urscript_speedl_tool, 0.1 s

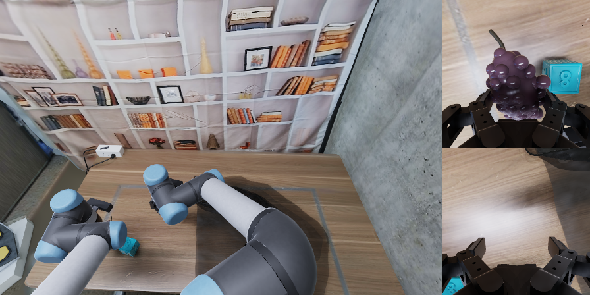R -213 842 408, 0 100 0, 97 0 -26, 85. L -471 861 326, 0 100 0, 96 0 -28, 66. Camera 966, 0 72 69, 100 0 0

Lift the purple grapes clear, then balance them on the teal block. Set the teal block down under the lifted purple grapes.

speedl(in_tool([0.000, 0.000, 0.000, 0.00, 0.00, 0.00]), a=5) # right
rq_move(0) # right
speedl(in_tool([0.002, 0.149, 0.002, 0.00, 0.00, 0.00]), a=5) # left
rq_move(176) # left
